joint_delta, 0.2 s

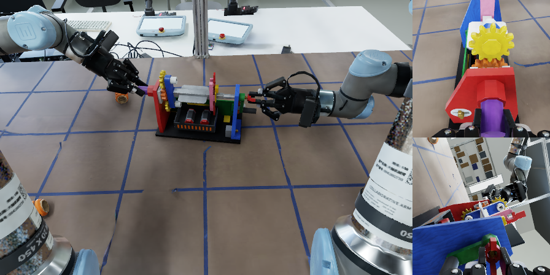R joints 69 -60 109 -49 -11 -253, 532 -152 150, 17 98 0, 30 -5 95, 19. L joints -76 -114 -97 -83 46 -235, 583 188 155, -11 -74 -66, -98 18 -4, 27. Camera -16 -11 612, 65 0 -76, -2 -100 -2

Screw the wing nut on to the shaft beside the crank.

R500501504496502875481 L500500500499500500473
